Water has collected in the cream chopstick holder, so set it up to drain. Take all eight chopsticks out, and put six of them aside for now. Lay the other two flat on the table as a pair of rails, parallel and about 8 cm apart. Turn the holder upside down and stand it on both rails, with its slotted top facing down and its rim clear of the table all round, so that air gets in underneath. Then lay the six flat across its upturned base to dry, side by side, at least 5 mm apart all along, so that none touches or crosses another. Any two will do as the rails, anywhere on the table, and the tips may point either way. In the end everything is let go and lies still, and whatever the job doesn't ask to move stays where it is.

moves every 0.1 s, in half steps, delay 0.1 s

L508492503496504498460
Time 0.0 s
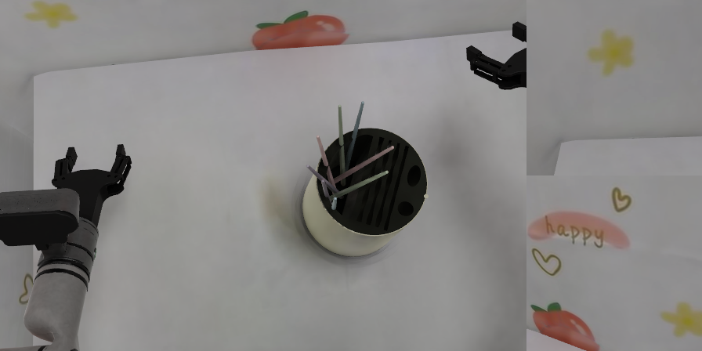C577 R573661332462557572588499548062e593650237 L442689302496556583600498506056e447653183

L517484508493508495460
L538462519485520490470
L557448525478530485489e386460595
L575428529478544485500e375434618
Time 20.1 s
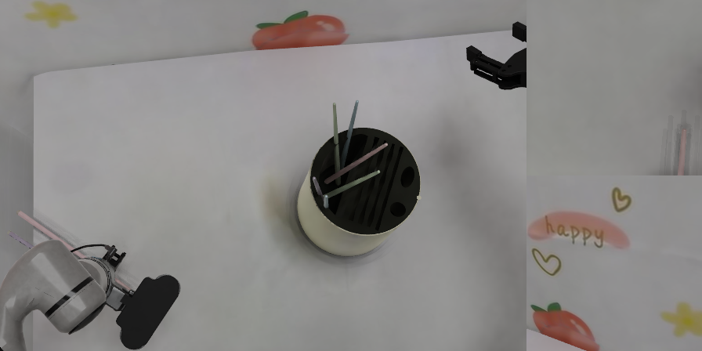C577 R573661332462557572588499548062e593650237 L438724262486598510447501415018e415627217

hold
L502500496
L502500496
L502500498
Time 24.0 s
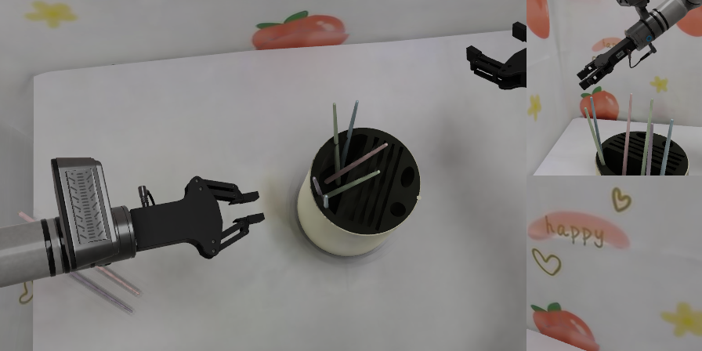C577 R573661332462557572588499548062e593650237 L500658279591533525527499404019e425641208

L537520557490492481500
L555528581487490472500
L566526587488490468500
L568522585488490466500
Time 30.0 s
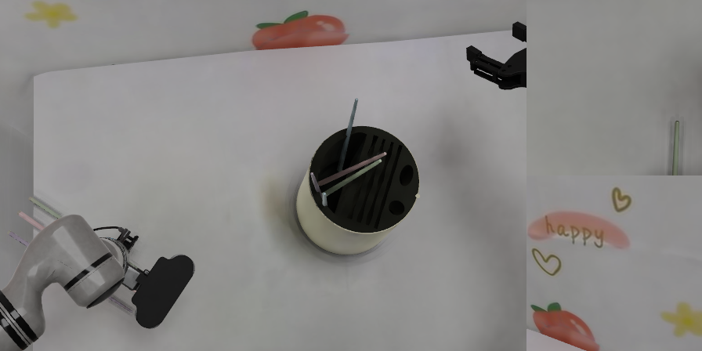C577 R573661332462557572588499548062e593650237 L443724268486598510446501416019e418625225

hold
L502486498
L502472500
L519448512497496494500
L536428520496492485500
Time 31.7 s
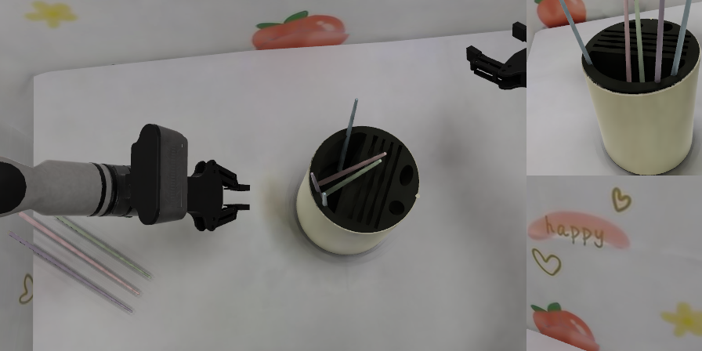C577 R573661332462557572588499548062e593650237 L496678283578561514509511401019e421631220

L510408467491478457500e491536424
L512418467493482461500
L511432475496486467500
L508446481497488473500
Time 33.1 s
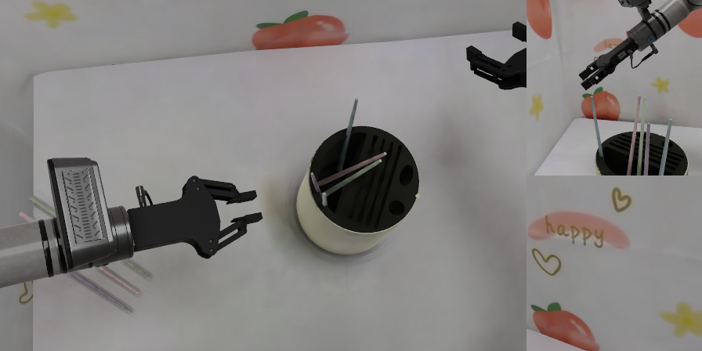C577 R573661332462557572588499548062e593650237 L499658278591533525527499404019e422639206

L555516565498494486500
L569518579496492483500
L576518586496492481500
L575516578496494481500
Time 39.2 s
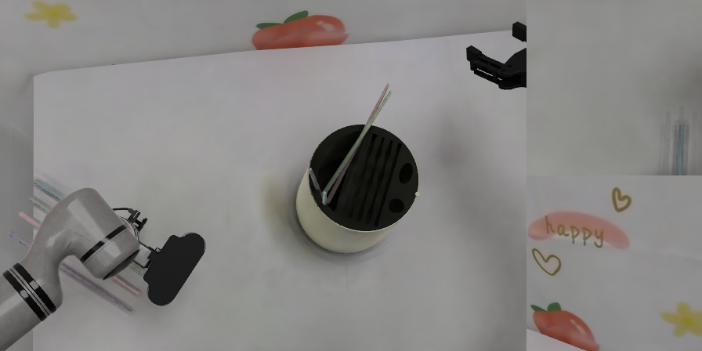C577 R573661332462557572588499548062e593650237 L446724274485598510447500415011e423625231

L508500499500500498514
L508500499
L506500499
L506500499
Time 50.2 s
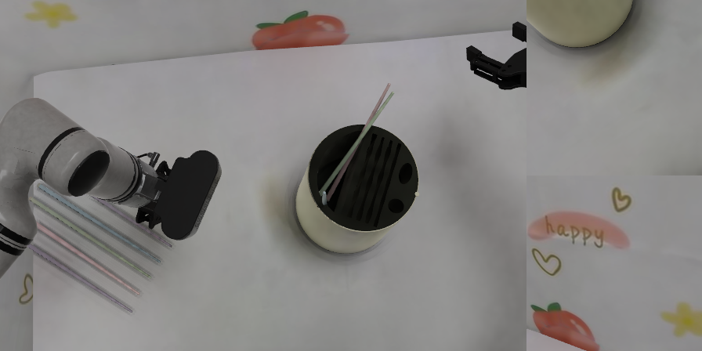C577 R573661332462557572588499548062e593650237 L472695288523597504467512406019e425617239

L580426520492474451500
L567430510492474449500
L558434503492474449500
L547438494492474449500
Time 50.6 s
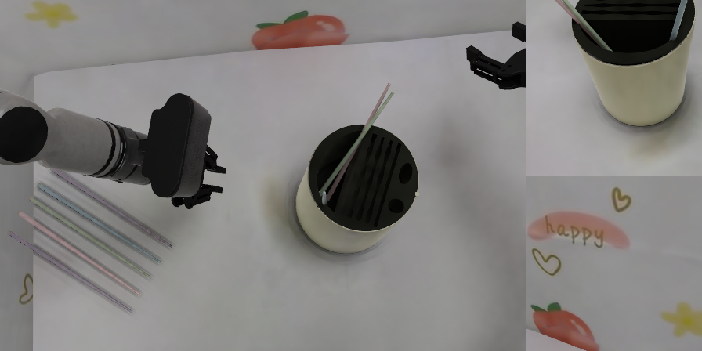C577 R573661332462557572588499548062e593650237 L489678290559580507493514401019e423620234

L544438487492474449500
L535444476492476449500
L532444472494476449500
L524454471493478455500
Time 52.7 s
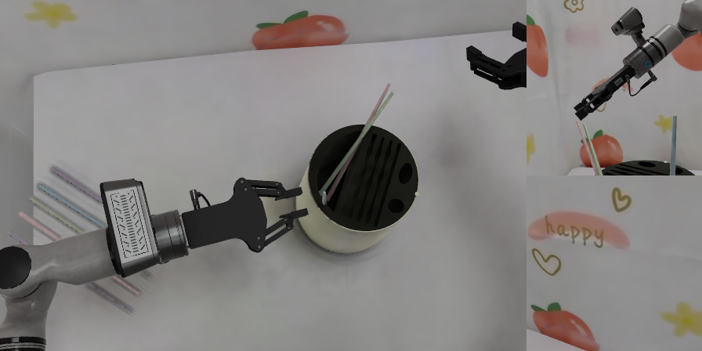C577 R573661332462557572588499548062e593650237 L516666281596506527527505404019e439650207

L537500511
L524500505e493496509
L510500501500502500480e483492506
L498500504500500500480
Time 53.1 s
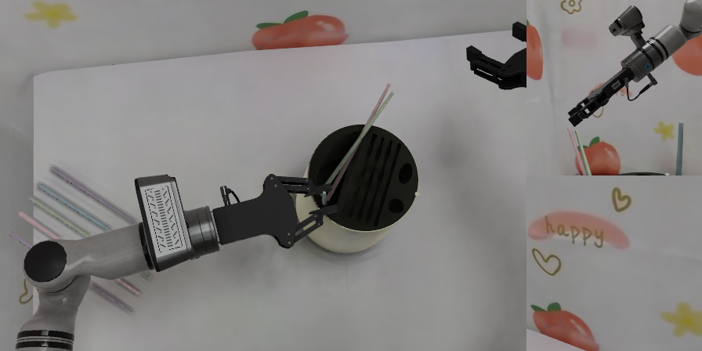C577 R573661332462557572588499548062e593650237 L522666282596505526526505404007e441650208

L498502502500500502490
hold
hold
L498504500
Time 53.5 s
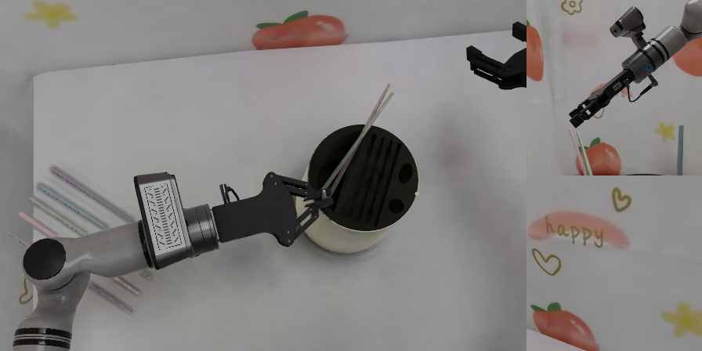C577 R573661332462557572588499548062e593650237 L521666282596505526526505404005e440650208

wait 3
L498488500
L498474500
L494436499
L492410499
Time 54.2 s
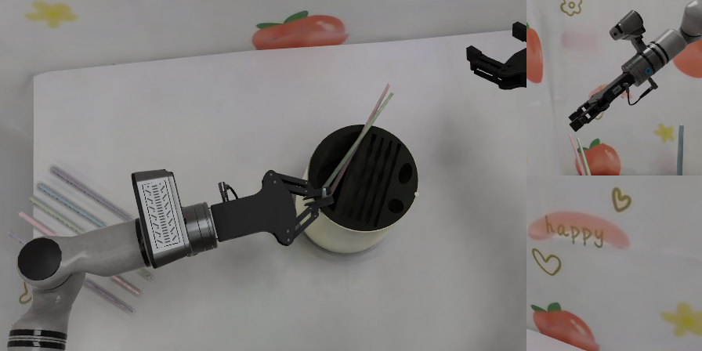C577 R573661332462557572588499548062e593650237 L521660282596506526526504403005e437649208

L490384501
L488372501
L490380501
L492396499
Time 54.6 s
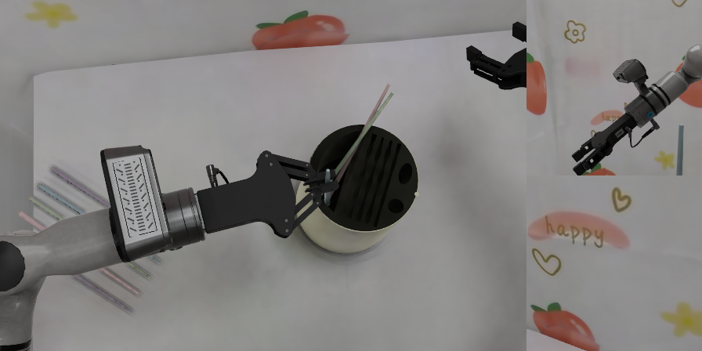C577 R573661332462557572588499548062e593650237 L519636282596506526526504404005e430644210

L488424503503502506496
L481444506503504510496
L464494516503508523496
L451536522506512533496
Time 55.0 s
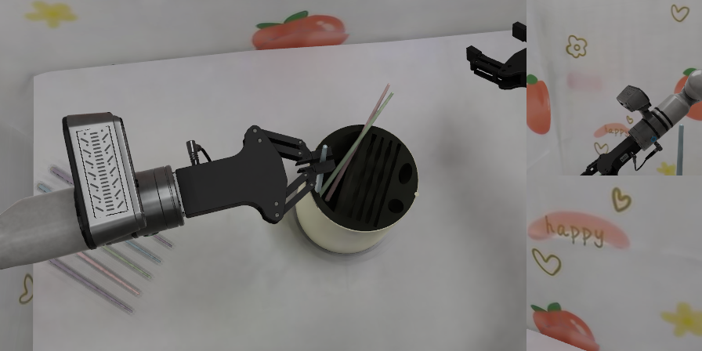C577 R573661332462557572588499548062e593650237 L515626284596514524523507403005e423635217

L433574534507516543496
L425592539506518551496
L418600542505518555496
L418598542508520553496
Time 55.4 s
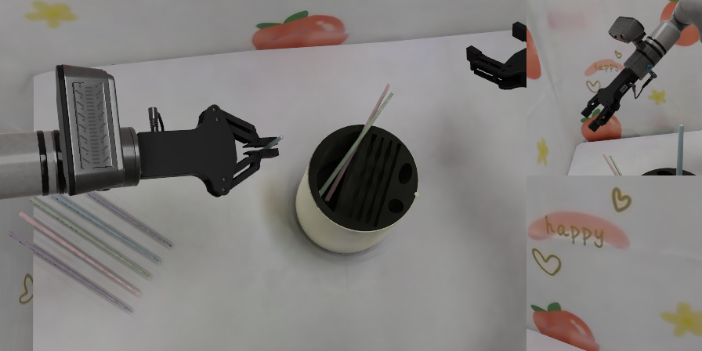C577 R573661332462557572588499548062e593650237 L499645292588545515508517402005e420622229

L419598539508520553496
L421598535505520555496
L426598525505520555496
L432596514508520553496
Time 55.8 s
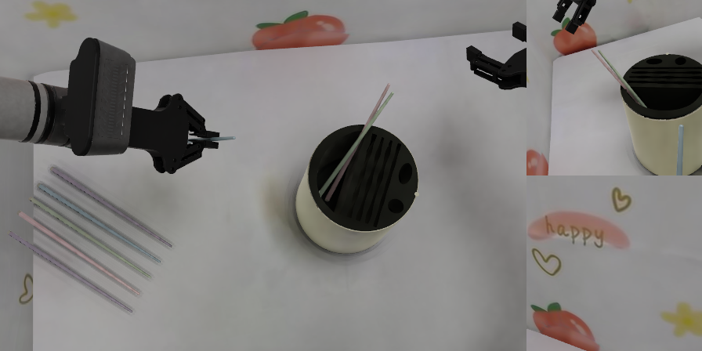C577 R573661332462557572588499548062e593650237 L482667299565576507486521403005e424611240

L438600498508520553496
L443602491508518553496
L449602476506520553496
L452602466506520551496
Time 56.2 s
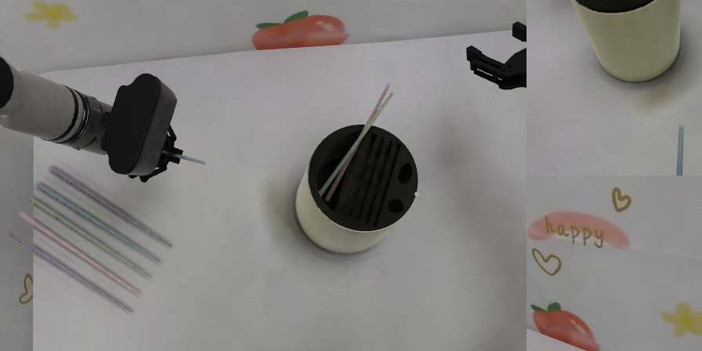C577 R573661332462557572588499548062e593650237 L466691297526597505463514408005e427612242

L455602458506520551496e510546487
L457602455508520551496e518552488
L467600456505516543496
L478594467504514533496
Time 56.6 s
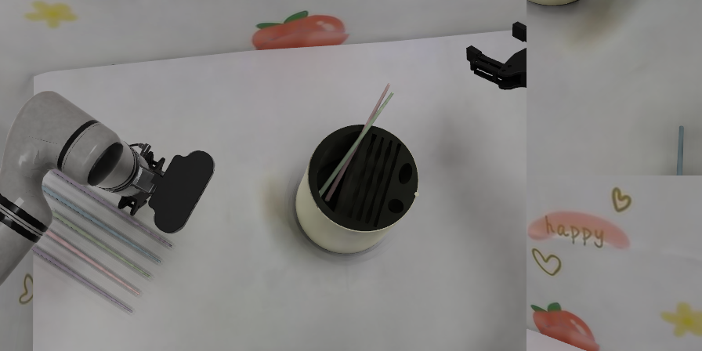C577 R573661332462557572588499548062e593650237 L455711289491599509450503413005e430619241

L492578481502510518496
L506568487499506508496
L507546495
L511532493
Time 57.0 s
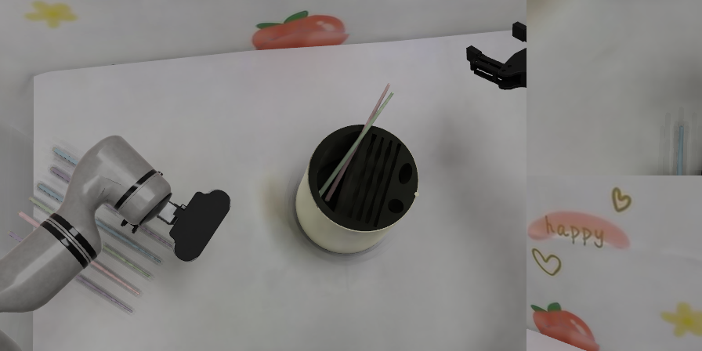C577 R573661332462557572588499548062e593650237 L454722287484598509447500415005e434624240

L508514497500500498516
L507506495500500498516
L508502497500500498513
L504502497
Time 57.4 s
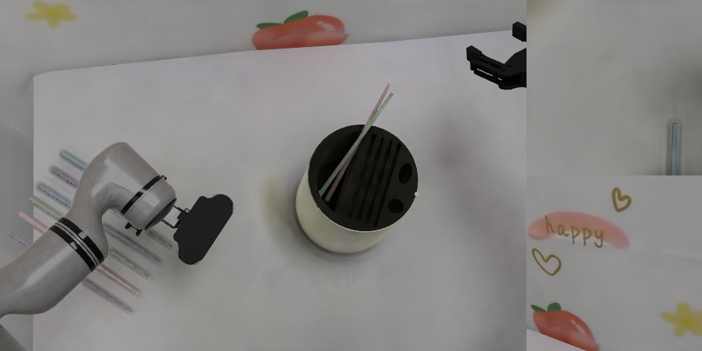C577 R573661332462557572588499548062e593650237 L454724287485598510447500415019e435626240

L504502497
L504502497
L504500498
hold
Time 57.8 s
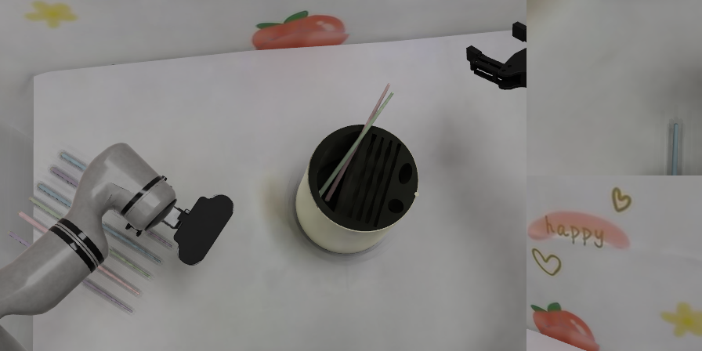C577 R573661332462557572588499548062e593650237 L455724287485598510447500415019e434625240

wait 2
L502488498
L502474500
L503440508499496494500
L508412515498492486500
L522402531495486471500
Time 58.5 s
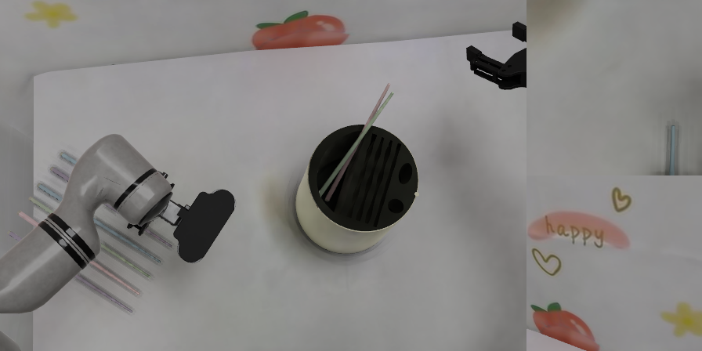C577 R573661332462557572588499548062e593650237 L458714287492599508449503414019e432622241

L533406540493478459500
L543416545494474453500
L546424540492474451500
L551428526492474449500
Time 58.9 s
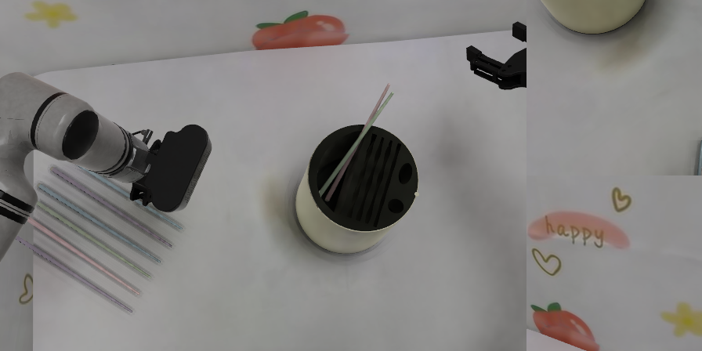C577 R573661332462557572588499548062e593650237 L469694296529596504469514406019e428615242

L554428519492474449500
L552432502492474451500
L553432492492474451500
L555434480490476450500
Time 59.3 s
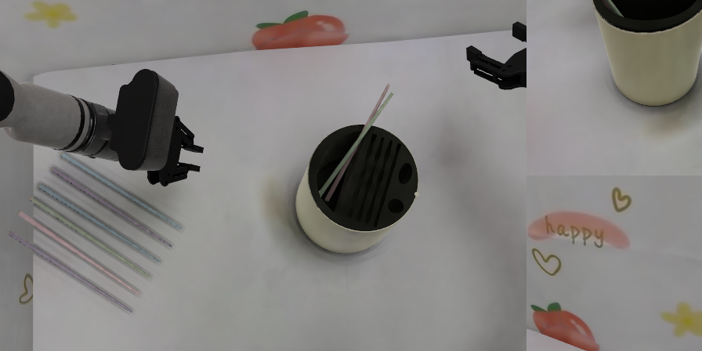C577 R573661332462557572588499548062e593650237 L482679297560579508493516402019e425618237

L555436474490476448500
L557438465492476449500
L557444461492476451500
L553450462493478457500
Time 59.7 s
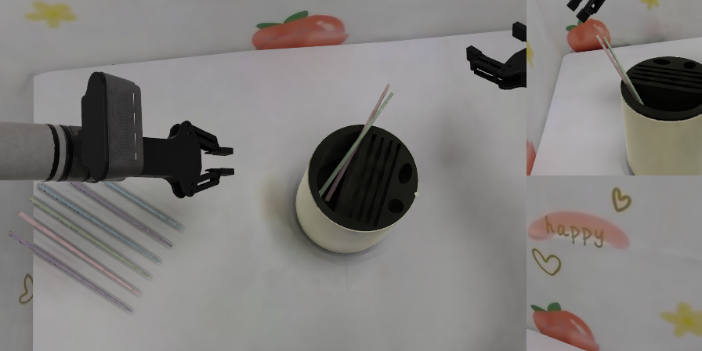C577 R573661332462557572588499548062e593650237 L494666291582554516514509401019e422628226

L548454468493480461500
L537464474496486467500e517554444
L529472479497488473500e522544454
L520484484496492483500
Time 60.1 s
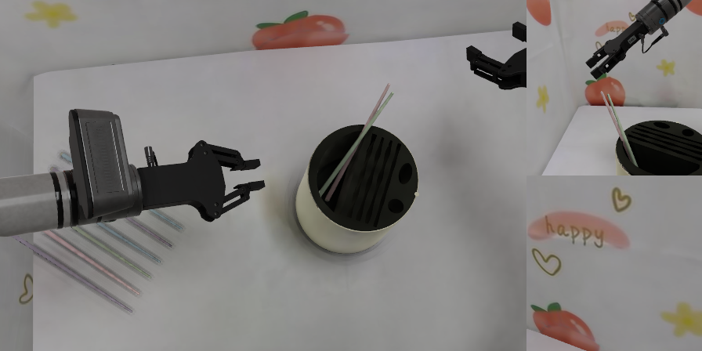C577 R573661332462557572588499548062e593650237 L501659285590537523524502403019e423636215

L513488492497494490500
L506492499
hold
hold
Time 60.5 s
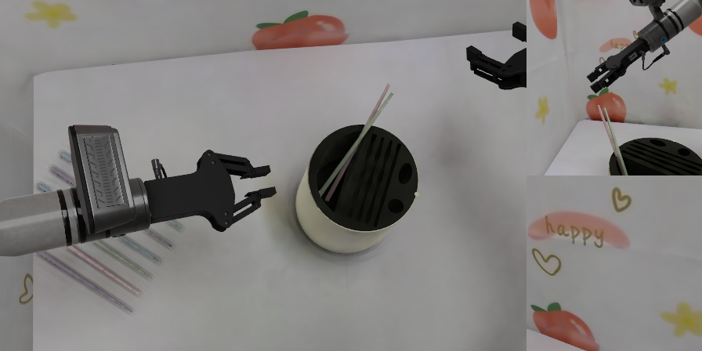C577 R573661332462557572588499548062e593650237 L502658285591534525526500403019e424639213

hold
L511498511498496502491
L522496521494490503491
L550490540489478509493
L571486559482468514500
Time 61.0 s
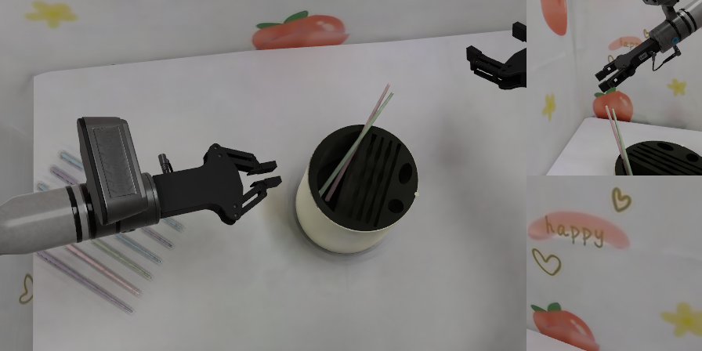C577 R573661332462557572588499548062e593650237 L507657289587539531536494407011e425638216

L588478575484464516500
L593476584484462518500
L590476575486466516500
L587476567490470517500
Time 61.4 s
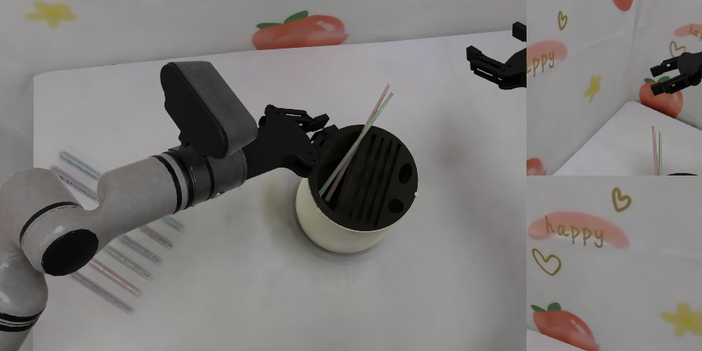C577 R573661332462557572588499548062e593650237 L524654305571553546562484423010e433633231

L572500551492482513500
L565514542497492508500
L545528532496496503500
L540524521
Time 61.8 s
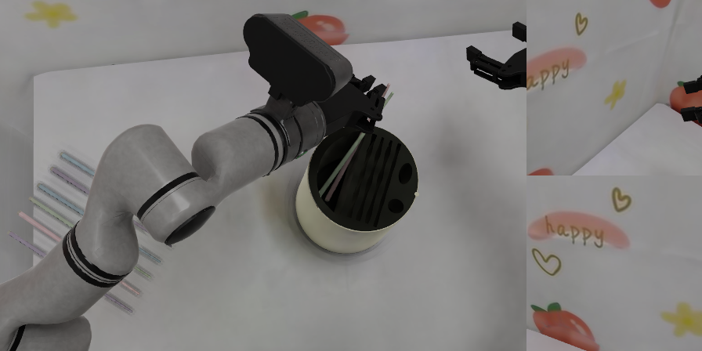C577 R573661332462557572588499548062e593650237 L536656314563559550570484431010e445629243

L522518515
L515512508
L507504505502500500490e493488507
L504502500502500500490e489484507
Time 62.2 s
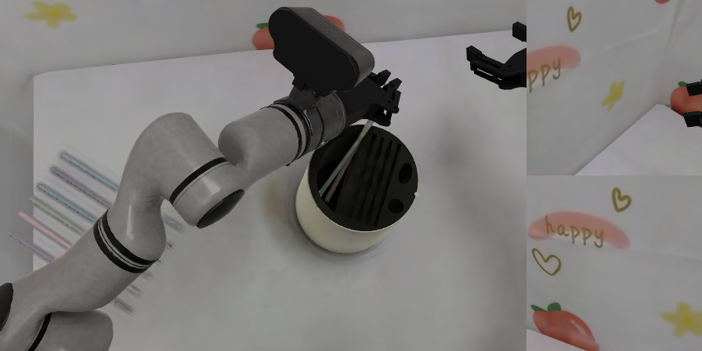C577 R573661332462557572588499548062e593650237 L540659316563559550570483431003e449628244

L495496505
L496498503
hold
hold
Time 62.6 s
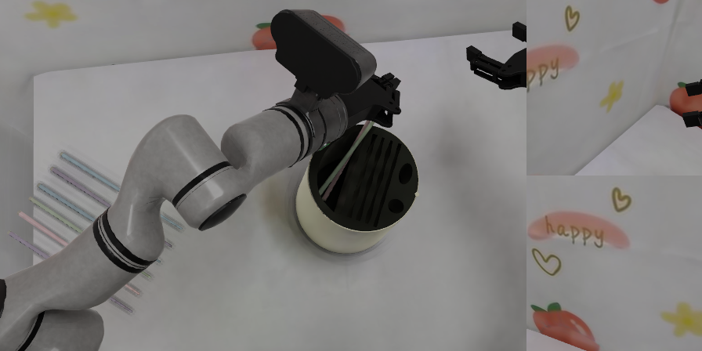C577 R573661332462557572588499548062e593650237 L540659316563559550570484430003e448626246

L501486508
L505472513
L513438528
L518414536
L525384545
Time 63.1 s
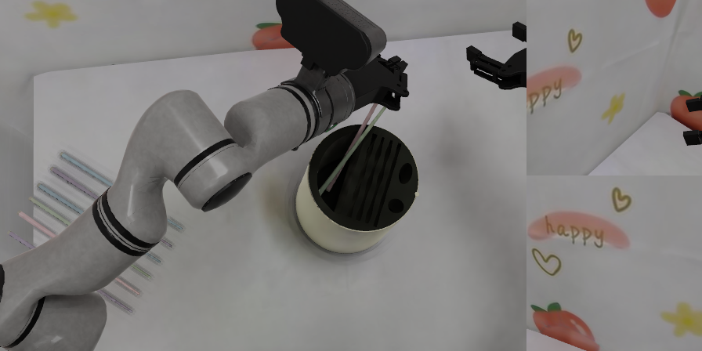C577 R573661332462557572588499548062e593650237 L543645323563559550570484431003e452616251

L526376550
L526380548
L525394539
L515418524502504504498
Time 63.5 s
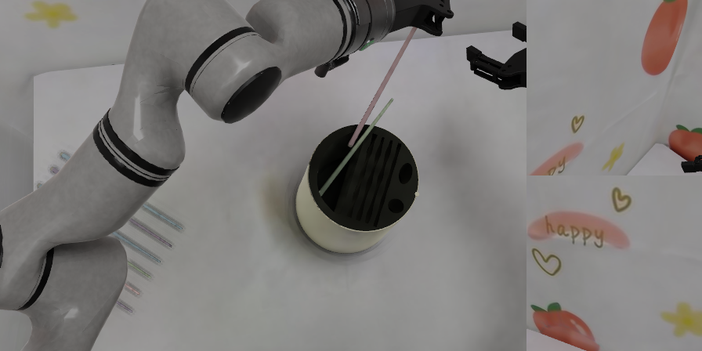C577 R573661332462557572588499548062e593650237 L547625332563559550570484431003e459601257

L508432513502508504498
L482476484505520511498
L461510457508528517498
L434548434509536523498
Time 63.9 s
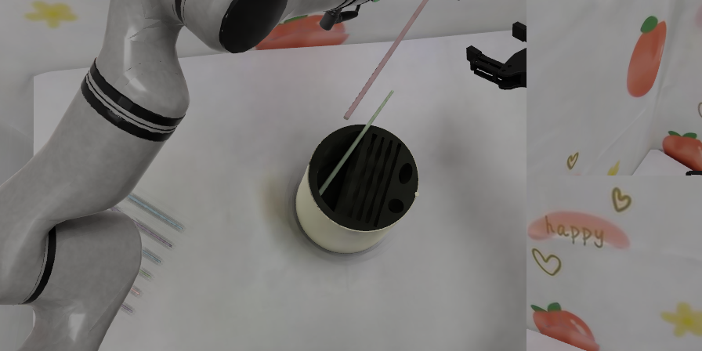C577 R573661332462557572588499548062e593650237 L543619327565563543557496418003e458594257

L421562420513544526498
L414572415513546528498
L414570415513546530498
L414568413513546530498
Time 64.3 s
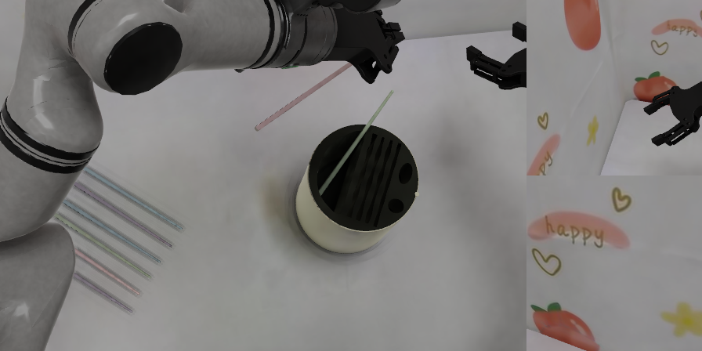C577 R573661332462557572588499548062e593650237 L527632309563572527524515404003e444601254

L414568411513546530498
L414570411513546530498
L414568411513548530498
L416570413513548530498
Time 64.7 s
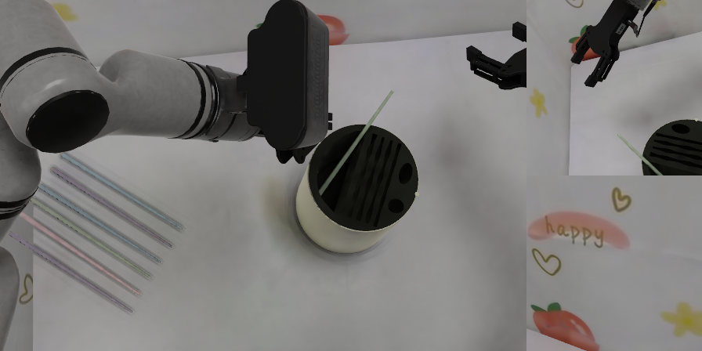C577 R573661332462557572588499548062e593650237 L511646290554583515484527405003e434606248

L418572415513546528498
L425576424513546528498
L430582433513546530498
L440588448514546530498
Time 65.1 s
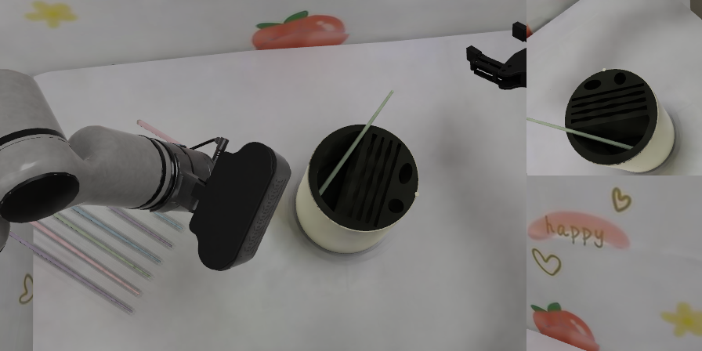C577 R573661332462557572588499548062e593650237 L496662276539592507446529421003e427610243

L447592457514548530498
L458598467515548528498
L467600476515548528498
L472604482515546528498
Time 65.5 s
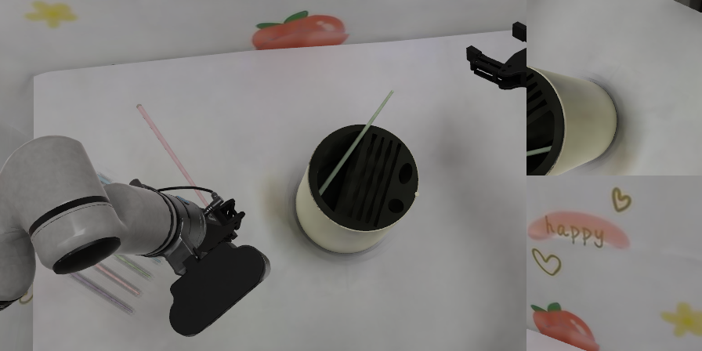C577 R573661332462557572588499548062e593650237 L487680270523597507419523446003e425616239

L477606487515548526498e518548488
L479608489515548526498e518548484
L479608487515546526498
L485604490513538522498
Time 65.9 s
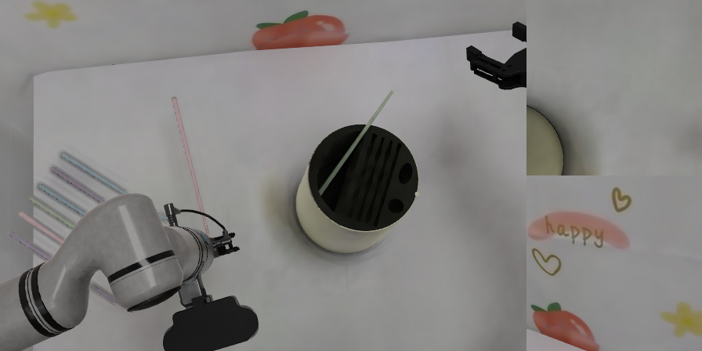C577 R573661332462557572588499548062e593650237 L481702267505599513402508480003e428624237

L491604493510530517498
L498588496505518509498
L504570498502508502498
L504546498
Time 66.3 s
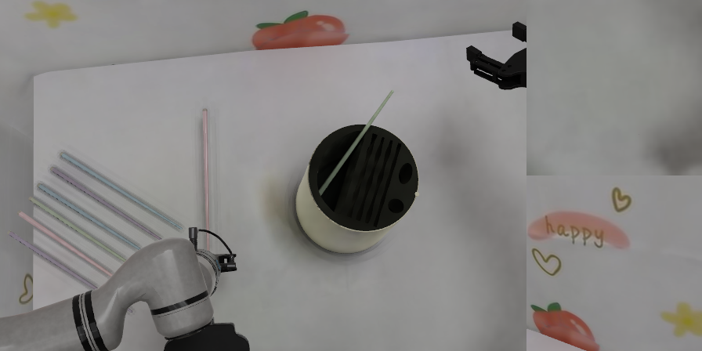C577 R573661332462557572588499548062e593650237 L479721267499598517400500495003e431630234

L504530497
L504514498500500498518
L502506498500500500518
L502502498500500500514
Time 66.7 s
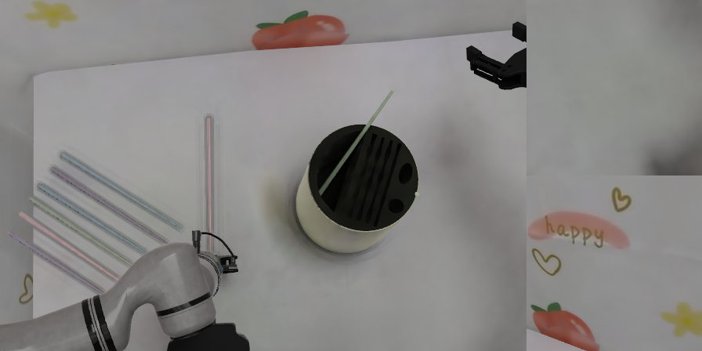C577 R573661332462557572588499548062e593650237 L480724267499598518400500495017e432632232

hold
hold
hold
hold
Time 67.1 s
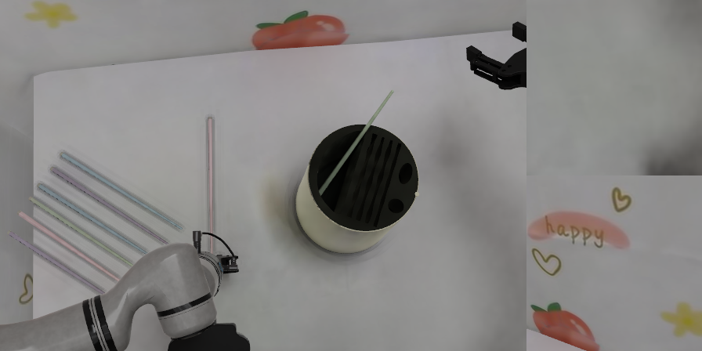C577 R573661332462557572588499548062e593650237 L480724267499598517400500495019e432632233

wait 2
L500484500
L500470500
L510432501497494496500
L518402500493488491500
L542382501486476482500
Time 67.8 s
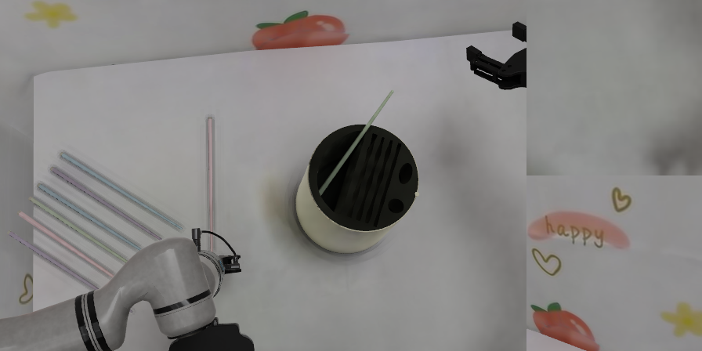C577 R573661332462557572588499548062e593650237 L484709266504599513401506487019e432627237

L559378497479466475500
L573378495476462469500
L574382491474460469500
L567392496474460469500
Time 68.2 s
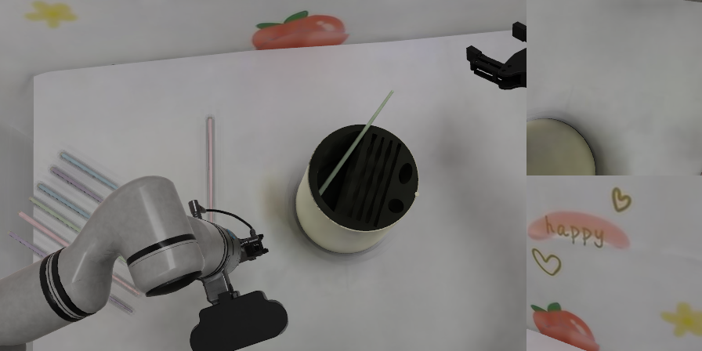C577 R573661332462557572588499548062e593650237 L497687265522598501411520459019e433622242

L561400499474460469500
L546414506474460467500
L537426509476460467500
L522444517474458465500
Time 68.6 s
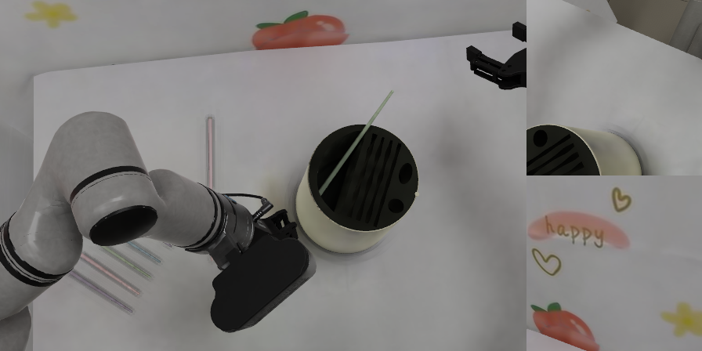C577 R573661332462557572588499548062e593650237 L508669266545589494434529431019e433620242

L515452522476458463500
L499468526474456463500
L492478529476458463500
L484488532476458463500
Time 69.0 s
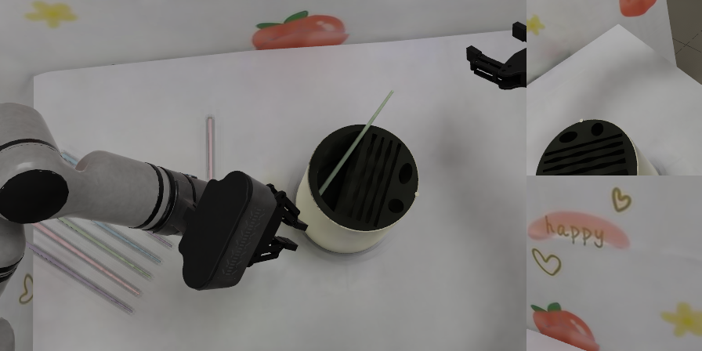C577 R573661332462557572588499548062e593650237 L509661271569573497466528410019e428626235

L484490534477458461500
L480492536475458461500
L482492536477458461500
L484492532480462465500
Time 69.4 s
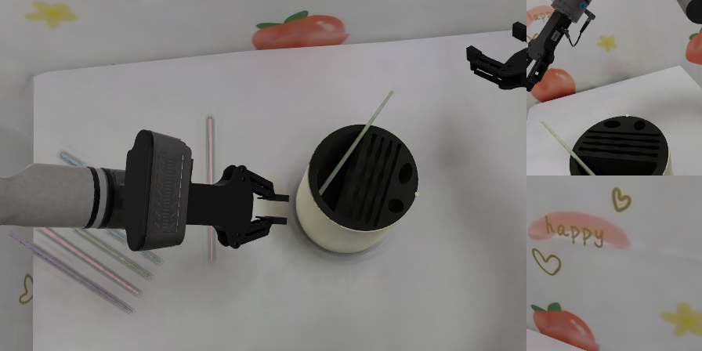C577 R573661332462557572588499548062e593650237 L505659279586550511504515401019e426635222

L484494528482466468500
L487494523485474474500
L490496519487478478500
L494494513492486485500
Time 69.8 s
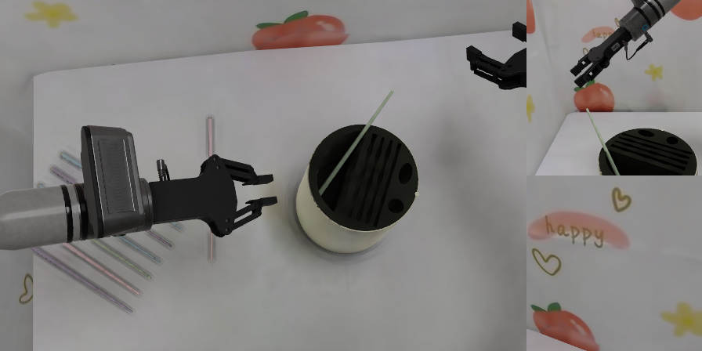C577 R573661332462557572588499548062e593650237 L502658283590537522522503403019e427640215

L497496510495490491500
L499494506498496496500
L500496504
L500496502
